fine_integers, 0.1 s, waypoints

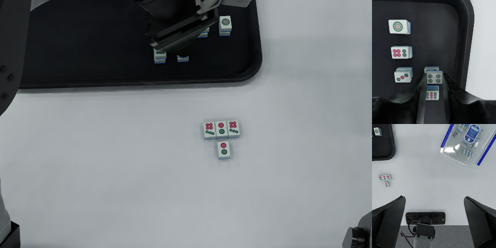R 271 -275 314, 49 0 -87, -1 -100 0, 87. L 341 -8 46, 4 -56 -83, -100 -8 1, 22. Camera -114 -1 717, 43 -1 -90, 0 -100 1
27111,-27521,31370,30400,-140,7881,8700,34138,-791,4612,19695,-18092,5930,2216

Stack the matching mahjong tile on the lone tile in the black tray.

27088,-27503,31379,30403,-146,7879,8700,34521,-762,4137,19613,-18131,6028,1154
